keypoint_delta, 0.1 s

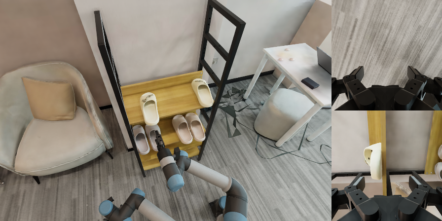R -54 872 518, -36 2 93, 1 100 -2, 85. L -337 1391 194, 0 100 0, 76 0 65, 85. Camera 1714, 0 78 63, 100 0 0

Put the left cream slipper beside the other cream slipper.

R490473497505495501505504502 L500500500
